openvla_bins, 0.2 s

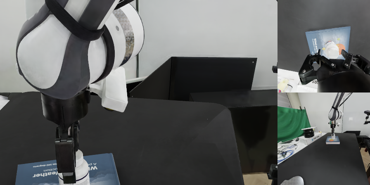R -123 136 654, 0 88 47, 10 47 -88, 84. Camera 535, 0 -89 -45

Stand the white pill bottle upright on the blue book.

128 108 118 128 128 128 255
